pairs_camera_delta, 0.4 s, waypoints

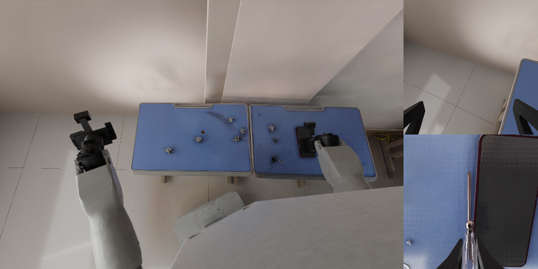R 487 55 967, 1 9 100, 100 -5 0, 14. L -407 -20 759, -40 -44 80, 91 -32 27, 89. Base. Head -26 70. Camera 975, 0 -34 -94

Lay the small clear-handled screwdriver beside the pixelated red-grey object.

R: position x=-15 y=-1 z=+3 rotation rx=+0.3 ry=+0.5 rz=+2.7 grip=-7 | base forward=+0 left=+0 turn_left=+0.0
